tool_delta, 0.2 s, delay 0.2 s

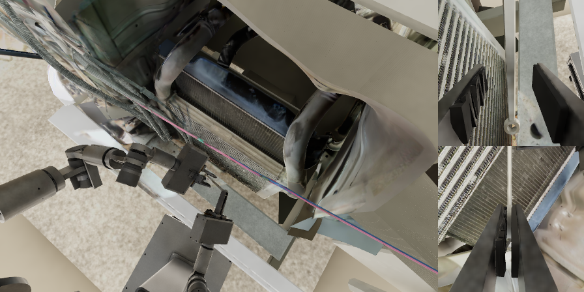R 18 810 86, 32 -12 94, -60 -80 10, 3. L -33 833 144, 66 72 -18, -55 31 -77, 34. Camera 1118, 0 95 32, 100 0 0

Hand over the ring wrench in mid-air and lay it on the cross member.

R500500500500500500497 L500500504501500501493
